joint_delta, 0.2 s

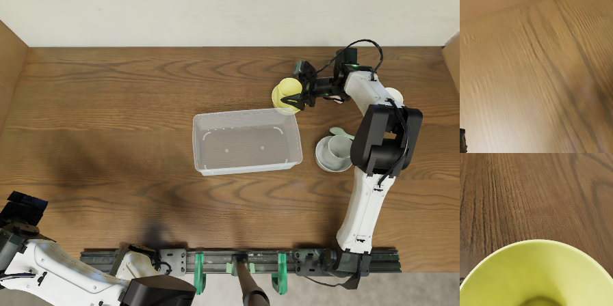R joints -5 141 111 -43 -59 -72, 527 -159 76, 22 84 -50, 97 -26 -1, 76. L joints 69 55 45 -35 0 1, 100 523 201, 23 66 -71, 94 -34 -1, 92. Camera 63 32 788, 32 0 -95, 0 -100 0

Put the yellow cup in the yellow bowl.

R500501497494501502459 L500500500500500500501
